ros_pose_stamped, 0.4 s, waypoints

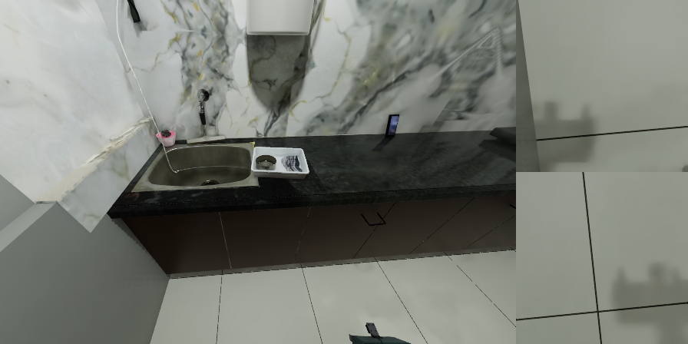R 496 -406 -310, 33 0 -94, -2 -100 0, 86. L 424 410 -311, 33 3 -94, -2 -100 -4, 86. Base. Head 0 39. Camera 388 -1 564, 79 -1 -62, 0 -100 1
right_pose: {position: {x: 0.4963, y: -0.4062, z: -0.3101}, orientation: {x: 0.986, y: -0.011, z: 0.169, w: 0.000}}
right_gripper: {position: 0.0860}
left_pose: {position: {x: 0.4244, y: 0.4103, z: -0.3113}, orientation: {x: -0.986, y: 0.014, z: -0.165, w: 0.016}}
left_gripper: {position: 0.0860}
base: {forward: 0.0000, left: 0.0000, turn_left: 0.000}
head: {pan: 0.000, tilt: 0.673}

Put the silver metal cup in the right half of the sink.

right_pose: {position: {x: 0.4964, y: -0.4059, z: -0.3101}, orientation: {x: 0.986, y: -0.011, z: 0.169, w: 0.000}}
left_pose: {position: {x: 0.5256, y: 0.3968, z: -0.2216}, orientation: {x: -0.977, y: 0.012, z: -0.214, w: 0.011}}
